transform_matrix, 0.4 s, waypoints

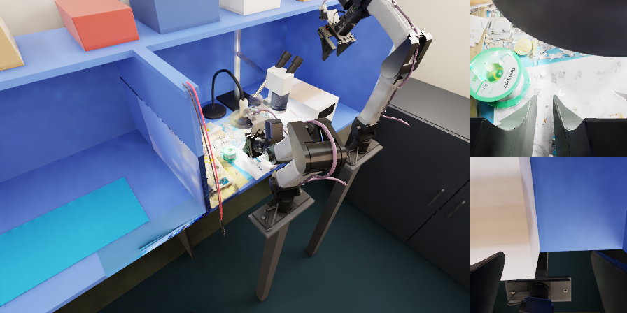R 274 -280 307, 50 -1 -86, -3 -100 -1, 87. L 270 168 39, 92 0 -39, -3 -100 -8, 16. Camera -284 658 713, 56 -44 -70, -62 -79 0
right matrix: 0.864 -0.033 0.503 0.274 -0.032 -0.999 -0.011 -0.280 0.503 -0.006 -0.864 0.307; gripper: 0.087
left matrix: 0.391 -0.030 0.920 0.270 -0.085 -0.996 0.003 0.168 0.917 -0.079 -0.392 0.039; gripper: 0.016

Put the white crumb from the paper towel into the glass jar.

right matrix: 0.863 -0.033 0.504 0.274 -0.032 -0.999 -0.011 -0.280 0.504 -0.006 -0.864 0.307
left matrix: 0.389 -0.048 0.920 0.270 -0.103 -0.995 -0.008 0.164 0.915 -0.092 -0.392 0.033
